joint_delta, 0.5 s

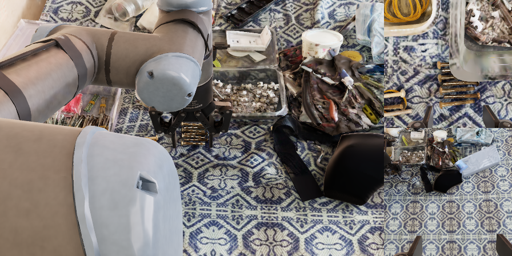R joints -71 -54 -111 -78 82 16, 375 -305 470, 47 1 -88, 1 -100 -1, 88. L joints -97 -139 -72 -63 88 -8, 714 16 22, -7 -3 -100, 1 -100 3, 62. Camera 158 -8 769, 62 3 -79, 3 -100 -1

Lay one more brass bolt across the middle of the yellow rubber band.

L500494498507500501499
